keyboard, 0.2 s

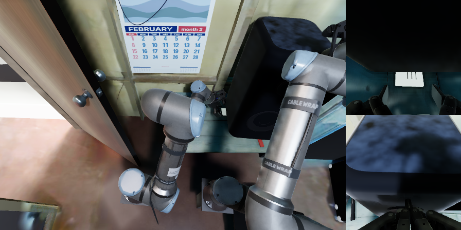R 489 516 481, 2 86 51, 100 0 -3, 0. L 329 1054 617, 60 80 -1, -1 0 -100, 78. Camera 1078, 1 88 48, 100 -2 0

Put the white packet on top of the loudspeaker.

R> x1 L> d2 f1 x1
